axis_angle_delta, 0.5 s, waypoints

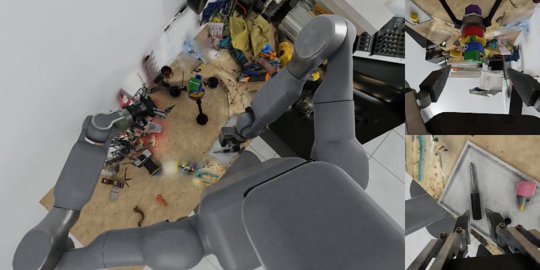R 167 -55 37, -20 21 -96, 93 -28 -25, 27. L 459 121 265, 22 -80 -56, 97 24 5, 87. Camera 172 95 1094, 11 -5 -99, -39 -92 0

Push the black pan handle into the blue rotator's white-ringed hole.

right position: -0.4 0.5 -1.8; rotation: 0.91 0.04 -0.41 1.8; gripper: 2.6
left position: 0.0 0.0 0.0; rotation: 0.80 0.20 -0.57 0.1; gripper: 8.8
